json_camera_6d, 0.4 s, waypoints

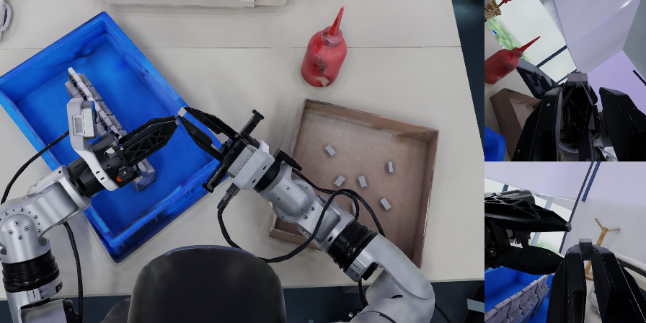R -66 -55 733, -77 -58 -26, 62 -78 -8, 8. L -89 -45 731, 84 -54 1, 16 23 -96, 30. Camera 861, 6 -34 -94
{"right": {"position": [-0.066, -0.055, 0.733], "rotation": [0.158, 0.224, -0.962, 0.618, -0.782, -0.081], "gripper": 0.008}, "left": {"position": [-0.089, -0.045, 0.731], "rotation": [-0.515, -0.809, -0.284, 0.160, 0.234, -0.959], "gripper": 0.030}}

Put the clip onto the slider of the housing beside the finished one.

{"right": {"position": [-0.066, -0.055, 0.733], "rotation": [0.158, 0.223, -0.962, 0.617, -0.783, -0.080], "gripper": 0.000}, "left": {"position": [-0.085, -0.052, 0.732], "rotation": [-0.513, -0.809, -0.288, 0.169, 0.233, -0.958], "gripper": 0.030}}
